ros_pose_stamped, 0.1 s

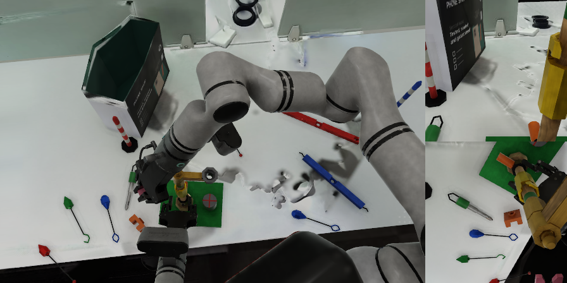R 345 60 287, 8 51 -86, -99 11 -3, 14. L 336 0 67, 68 -50 -54, -60 -80 -1, 42. Camera 124 49 1017, 30 -20 -93, -57 -82 0
right_pose: {position: {x: 0.3446, y: 0.0596, z: 0.2875}, orientation: {x: -0.647, y: 0.714, z: 0.167, w: 0.208}}
right_gripper: {position: 0.0137}
left_pose: {position: {x: 0.3359, y: -0.0001, z: 0.0675}, orientation: {x: 0.832, y: -0.279, z: 0.456, w: 0.149}}
left_gripper: {position: 0.0417}

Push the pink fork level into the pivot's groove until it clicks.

right_pose: {position: {x: 0.3444, y: 0.0597, z: 0.2875}, orientation: {x: -0.647, y: 0.714, z: 0.166, w: 0.208}}
right_gripper: {position: 0.0000}
left_pose: {position: {x: 0.3155, y: 0.0088, z: 0.0787}, orientation: {x: 0.832, y: -0.282, z: 0.453, w: 0.154}}
left_gripper: {position: 0.0429}
